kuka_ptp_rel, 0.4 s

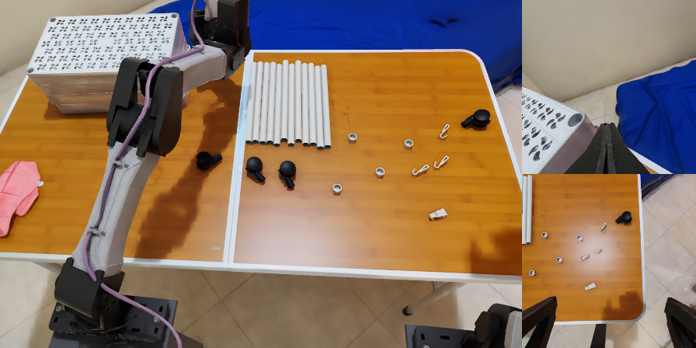R joints -13 73 92 -78 -6 -12, 276 -351 324, 51 0 -86, 1 -100 1, 90. L joints -16 154 124 14 -60 5, 664 271 139, 70 70 -14, 63 -70 -34, 0. Camera -73 2 704, 49 9 -87, 10 -99 -5

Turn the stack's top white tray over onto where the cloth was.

L: PTP_REL {A1 0.96, A2 2.02, A3 2.78, A4 -0.33, A5 0.92, A6 0.48}
